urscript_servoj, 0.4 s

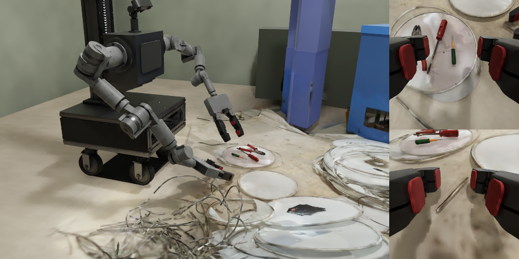R joints 142 -92 -63 23 -109 -39 42, 491 75 30, 37 78 -49, 87 -49 -12, 74. L joints -93 -19 162 -123 22 36 -76, 467 360 146, 55 -28 -79, -49 -87 -3, 106. Camera 941 -1677 952, -32 88 -34, 94 34 0
servoj([2.4868, -1.6132, -1.0967, 0.4058, -1.9029, -0.6884, 0.7380]) # right
rq_move(77) # right
servoj([-1.6249, -0.3341, 2.8339, -2.1537, 0.3842, 0.6240, -1.3288]) # left
rq_move(0) # left

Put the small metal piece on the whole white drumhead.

servoj([2.5170, -1.5310, -0.9795, 0.5831, -1.8424, -0.6452, 0.5102]) # right
rq_move(4) # right
servoj([-1.6534, -0.3424, 2.8853, -2.1556, 0.4315, 0.6457, -1.3683]) # left
